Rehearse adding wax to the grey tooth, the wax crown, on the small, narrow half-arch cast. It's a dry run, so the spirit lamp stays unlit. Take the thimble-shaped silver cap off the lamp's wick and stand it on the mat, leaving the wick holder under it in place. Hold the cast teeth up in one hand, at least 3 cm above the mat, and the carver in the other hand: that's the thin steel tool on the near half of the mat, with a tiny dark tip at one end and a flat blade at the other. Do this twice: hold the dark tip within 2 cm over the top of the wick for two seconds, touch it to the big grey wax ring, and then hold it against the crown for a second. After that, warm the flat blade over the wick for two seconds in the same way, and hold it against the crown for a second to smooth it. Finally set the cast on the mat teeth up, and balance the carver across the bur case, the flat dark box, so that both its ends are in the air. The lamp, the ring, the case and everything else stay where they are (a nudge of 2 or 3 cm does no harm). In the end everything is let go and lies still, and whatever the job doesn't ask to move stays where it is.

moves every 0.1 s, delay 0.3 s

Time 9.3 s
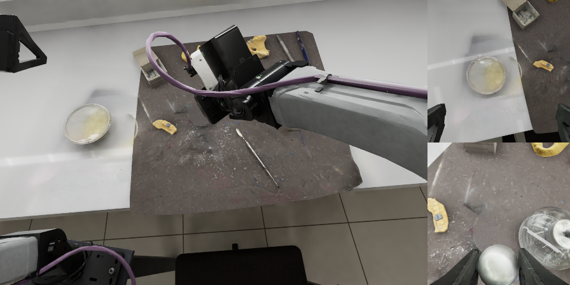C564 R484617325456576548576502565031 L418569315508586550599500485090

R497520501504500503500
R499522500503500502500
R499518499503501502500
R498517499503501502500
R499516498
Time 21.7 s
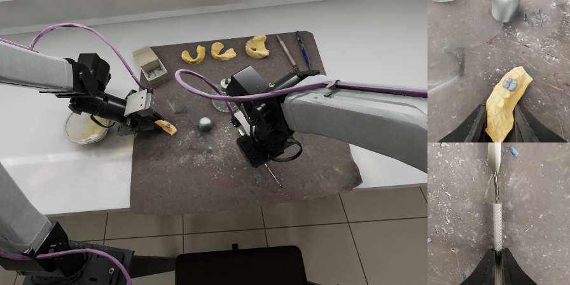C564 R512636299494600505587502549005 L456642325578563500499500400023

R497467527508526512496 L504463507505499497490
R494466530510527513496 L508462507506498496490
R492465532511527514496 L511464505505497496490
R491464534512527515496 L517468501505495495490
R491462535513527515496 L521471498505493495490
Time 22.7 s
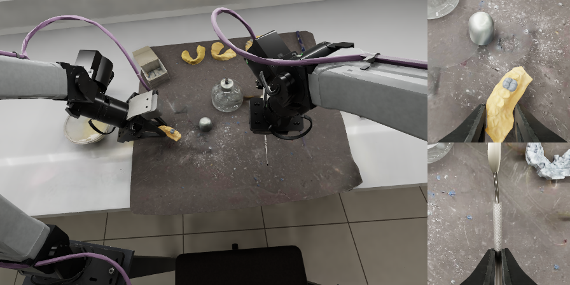C564 R515626315487597520599514498005 L461634316575567500506493400023

R496464536513528513496 L528476511510488493490
R496465537513529513496 L529475512511488493490
R496466537513529513496 L529475511510488493490
R497468537512529513496 L530474511510488493490
R498470537512529512496 L531473511511487492490
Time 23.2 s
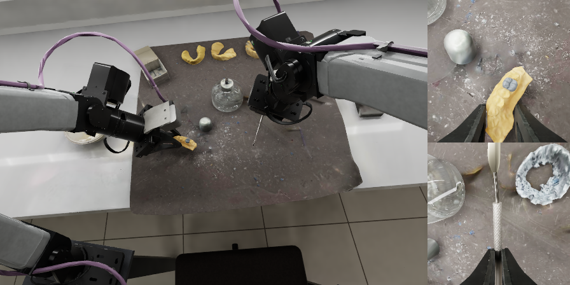C564 R516621324484593532591526469005 L470635309573568508517493402023

R499473536511529512496 L531473511511487492490
R500474535511529512496 L532472511511487491490
R500474535511529512496 L532471513511487491490
R501472536511529512496 L531470513511487490490
R499474536511527511496 L527469514511489490490
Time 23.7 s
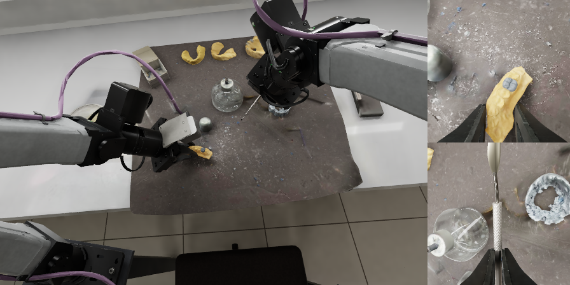C564 R516616334486589543576538447005 L479636304571569516527494404023

R498477534510524510496 L524469516510490490490
R498480529509520508496 L520468518510492490490
R496484524508514506496 L518469517510494490490
R496486520507510504496 L516470516510497490490
R495486518506507503496 L515470515509498490490
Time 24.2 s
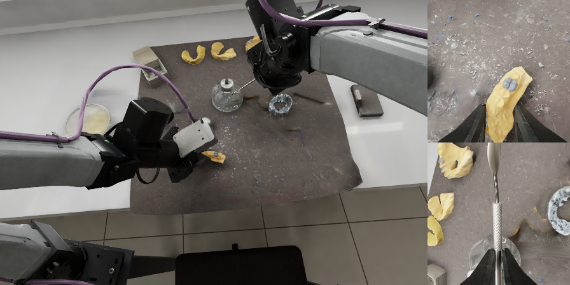C564 R517613345493585553551549429005 L486637301567569526539496408023

R494486517506505502496 L515470514509499490490
R494486515506504502496 L515470513509500490490
R494486514505503502496 L515471513509500491490
R494486512505503502496 L515471513509500491490
R495485511505503501496 L515470513509500491490
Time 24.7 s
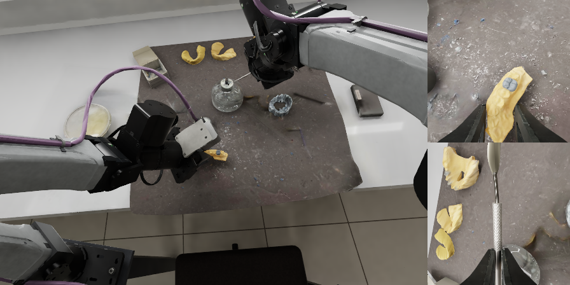C564 R516615350495583555543551426005 L487637302566569530544497410023

R497484508505502501496 L514470514509501490490
R497483507505502501496 L514470514509501490490
R497483507505502501496 L513473513508501491490
R497483507505502501496 L511479509506501493490
R497484506505502501496 L508487506504501495490
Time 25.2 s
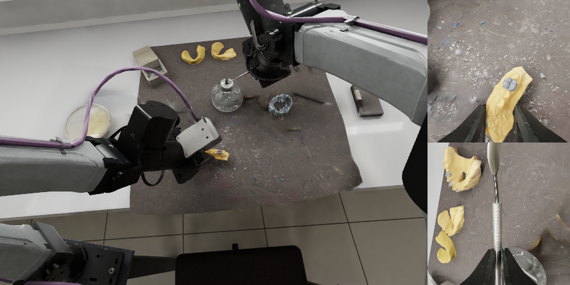C564 R515616352495583555543552426005 L488635302566568532545498410023

R498489504503502501496 L506492504502501497490
R499492502 L504496502
R498493501 L502498501
R498495500
R499497499 L499502499
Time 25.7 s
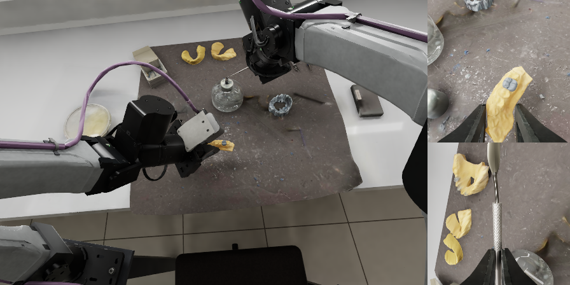C564 R515613353496582558541554426005 L491629305571561535544501410023

R499497499 L499502499
R499497499 L499502499
R499497499 L499502499
R499497499 L499502499
R499497499 L499502499
R499497499 L499502499
R499497500 L499502499
R499497500 L499502500
R500497500 L498502500
R500497500 L499502500
R500497500 L499502499
R500497500 L499502499
R500497500 L499502500
R500498500 L499502499
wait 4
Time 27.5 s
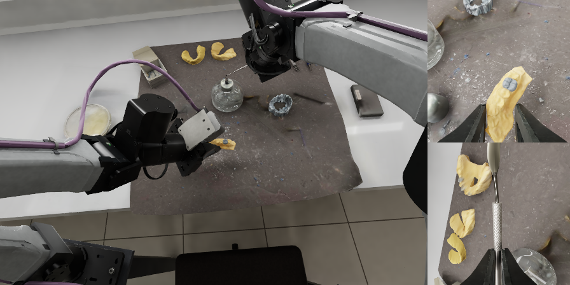C564 R515612353496581558540555426005 L492629305572560535544501410023

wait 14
R510495504
R519489507
R531491502498501498496
R544493496497502495496
R546497490496502493496
R545503485494502492496
R543508484493502491496
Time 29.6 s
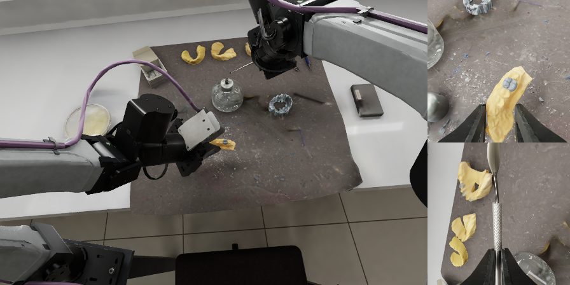C564 R520611354496581558539555426005 L492629305572560535544501410023

R545511482493502490496
R535508487494502491496
R537506487495502491496
R539505487495502491496
R546507483494503490496
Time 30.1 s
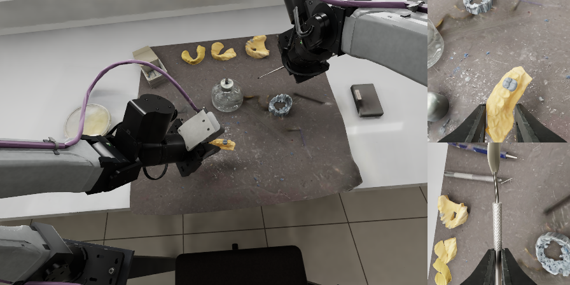C564 R534612350503584553538548421005 L492629305571560535544501410023

R538503489496503491496
R538509490496502492496
R537516489496501492496
R534518489496501493496
R530525495498500494496
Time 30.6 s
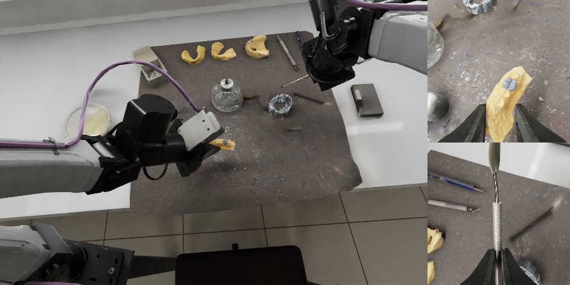C564 R549615345512587548538540417005 L492629305571561535544501410023

R523527500501500496496
R516522502501499497496
R510522504501499497496
R506522507501499497496
R505526504
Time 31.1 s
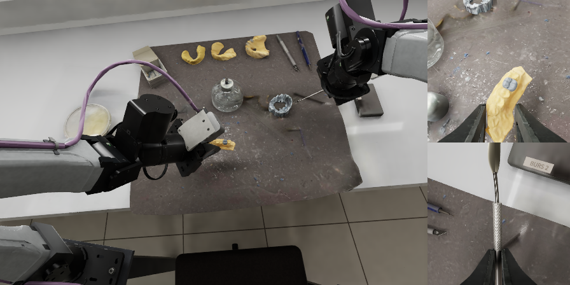C564 R559624341517589543538535414005 L492629305571561535544501410023

R500526499498499497496
R497524496497499497496
R498521496496500497496
R496518497496500497496
R494518496496500497496
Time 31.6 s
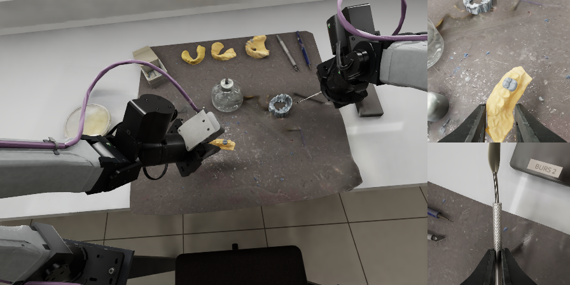C564 R559627342516587547538539416005 L492629305571561535544501410023

R495518496496501497496
R496518497496501497496
R498518499496502497496
R499518500496502497496
R498516501496502497496
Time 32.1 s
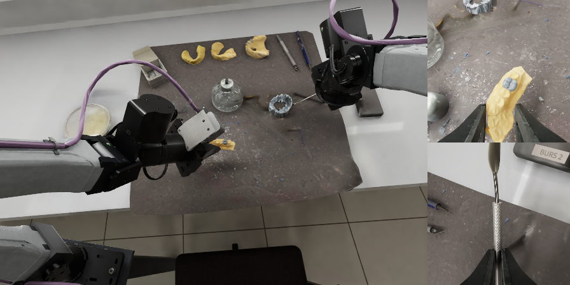C564 R556627342515586548540539417005 L492629305571561535544501410023

R499515502496501497496
R500515501496501496496
R502515499496501496496
R503515498496501496496
R503515498495501496496
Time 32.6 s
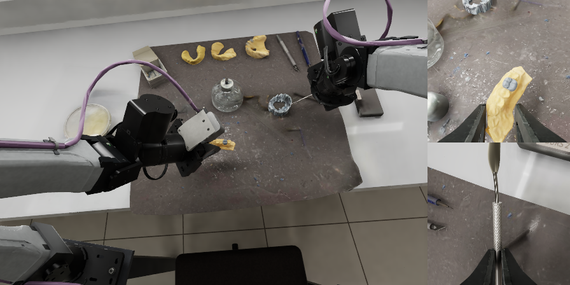C564 R554628342515586548539539417005 L492629305571561535544501410023

R503515498495501497496
R504515497496501497496
R505514494496501497496
R505514493496501497496
R505513493496501497496
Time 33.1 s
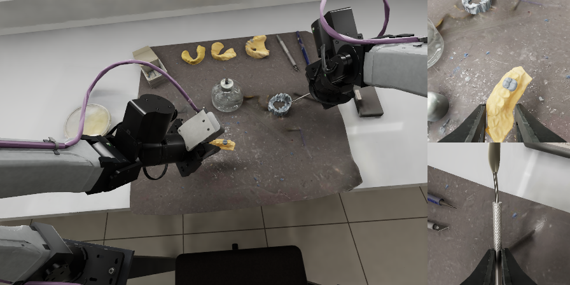C564 R554628343516586548539539417005 L492629305571561535544501410023

R504512493496501497496
R504511493496500497496
R504510493496500498496
R504510493496500498496
R504510493496500498496
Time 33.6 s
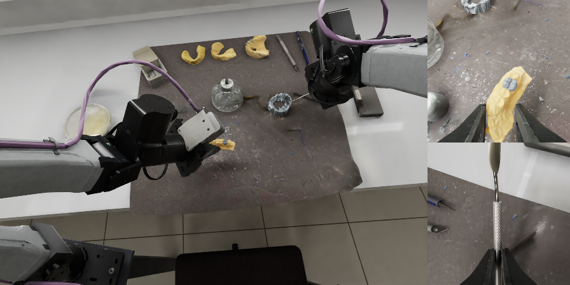C564 R554629344517586548538539416005 L492629305571561535544501410023

R504509493496500498496
R504508493496500498496
R504507493496499498496
R503506493496499498496
R504506493496499498496
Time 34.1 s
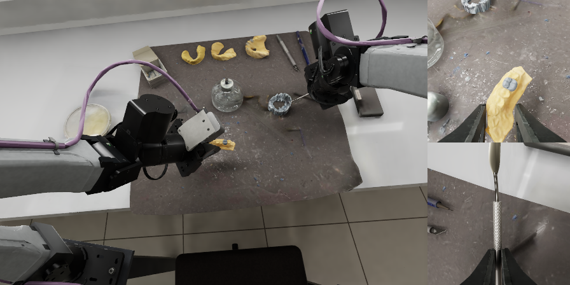C564 R554630344517586548538539416005 L492629305571561535544501410023

R503506493496499498496
R503506493496499498496
R504506493496499498496
R503506493497499498496
R503506493497499498496
R503506493497499498496
R503506493497499498496
R503506493497499498496
R503498493497499498496
R503491494497499498496
R507486494497499499496
R510481496497499499496
R509480501
R506476512506500503496
R503474521510501505496
R501474524512501506496
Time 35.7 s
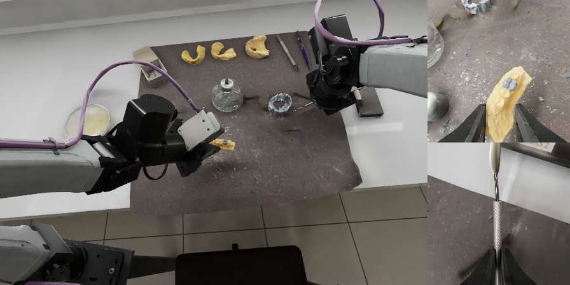C564 R556632339521589540541530414005 L492629305571561535544501410023

R500474525513501507496
R497474525513501507496
R494474525513501507496
R492473525513500507496
R491473525513500508496
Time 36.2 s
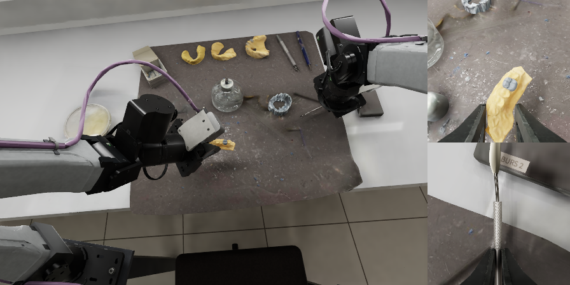C564 R561633337524591535542523412005 L492629305571561535544501410023

R491473525514501508496
R491473525514501508496
R491474524513501507496
R492475520511501506496
R493476516509501505496
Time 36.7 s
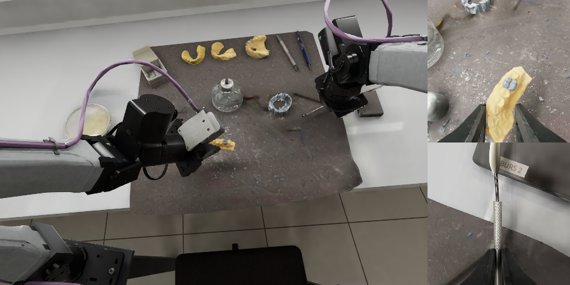C564 R562633337524591535542522412005 L492629305571561535544501410023

R495478513508501504496
R498484509506501502496
R500493504
hold
R501504498
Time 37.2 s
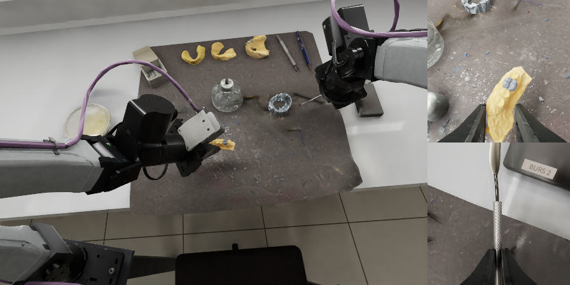C564 R560628342518588544540534415005 L492629305571561535544501410023

R501504498
R501504498
R501504498
R501504498
R501504498
R501503498
R501503498
R501503498
R499511498
R498518497
R498519497
R497524496
R497526495
R496526495
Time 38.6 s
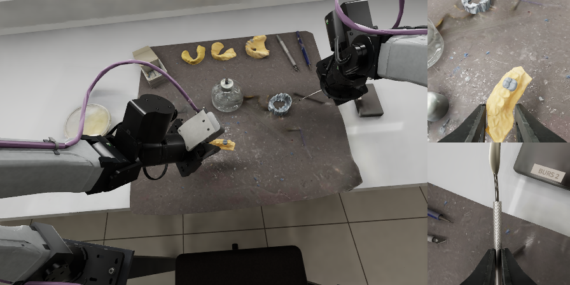C564 R559626343518587546539537416005 L492629305571561535544501410023

R494521496
R491517497
R490514498
R489512498
R490511500
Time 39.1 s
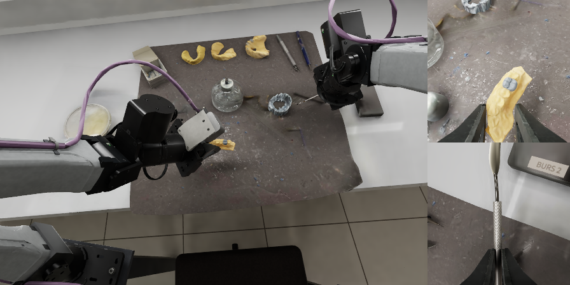C564 R559631343518587546539536415005 L492629305571561535544501410023

R490509501
R492507502
R494506501
R496506500
R496507500
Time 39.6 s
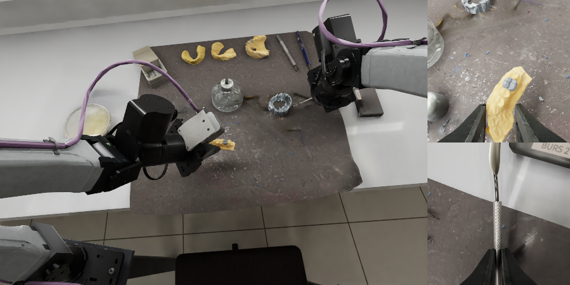C564 R556633343518587545539536415005 L492629305571561535544501410023

R496507499
R496507500
R497506499
R498503500
hold
